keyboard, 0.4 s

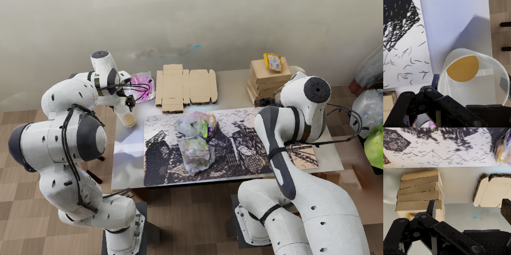R 295 781 506, -3 89 46, -100 1 -8, 88. L -368 1001 619, 0 99 -14, -100 0 4, 82. Camera 1165, -2 89 46, 100 2 0

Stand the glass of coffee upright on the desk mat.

R> d8 f9 w8 k1 e4 j3 L> d9 f1 s13 x40
